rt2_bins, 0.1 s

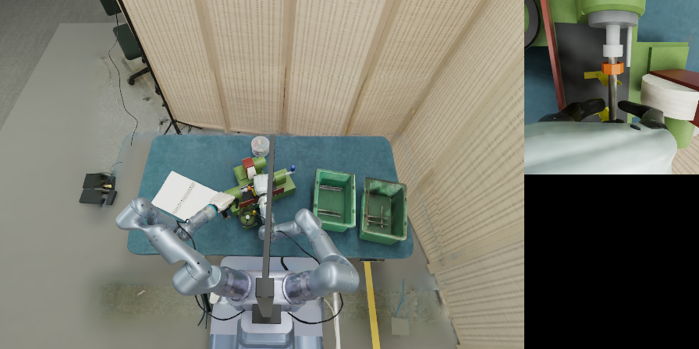R 494 55 114, 31 14 -94, 86 39 34, 17, tips 0 106 103, -20 123 130, -26 79 87, -42 75 79, -59 69 78. L 329 164 169, -18 -36 -91, 86 -51 4, 46, tips 4 86 124, 21 127 146, 30 69 105, 44 68 91, 58 62 77. Camera -152 -7 1407, 48 3 -88, 3 -100 -2

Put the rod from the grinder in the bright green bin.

0 128 127 128 128 128 128 255 129 129 126 128 126 127 128 128 128 128 128 128 128 128 128 128 128 128 128 128 128 124 128 128 128 128 128 128 128 128 128 128 128 128 128 128 128
